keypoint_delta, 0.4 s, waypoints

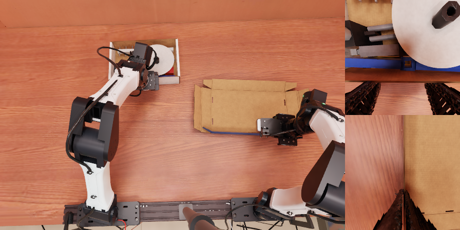R 336 841 219, -26 96 9, 5 -8 100, 2. L -123 848 418, -2 95 31, 100 1 4, 80. Camera 885, -1 95 33, 100 1 0

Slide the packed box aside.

R465500482502499494500501485 L495474470506500501497501501
